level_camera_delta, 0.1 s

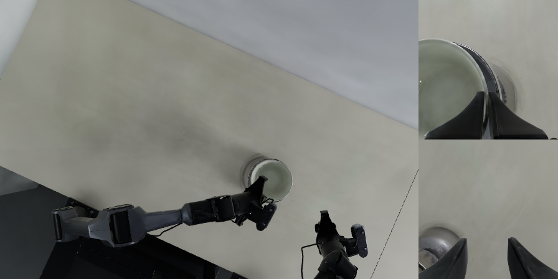R 331 1123 -226, 14 97 19, 17 17 -97, 36. L 158 1181 -138, 57 82 2, -42 31 -85, 4. Camera 1327, 0 100 3, 100 0 0

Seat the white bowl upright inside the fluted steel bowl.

R500500500500500500501 L500500500500500500496
